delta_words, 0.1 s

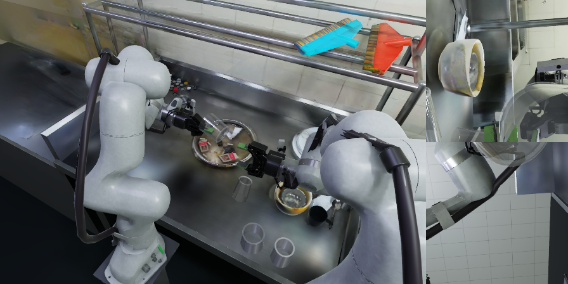R 95 721 697, -88 5 48, 3 100 -5, 87. L -11 774 888, 93 17 -34, 13 -98 -14, 7. Camera 984, 0 69 73, 100 0 0

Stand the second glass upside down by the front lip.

R left 14 up 6 away 20 tipaway 3 cw 1 tipleft 2 open 1 L right 14 up 19 near 27 tipnear 4 ccw 1 tipright 6 close 7
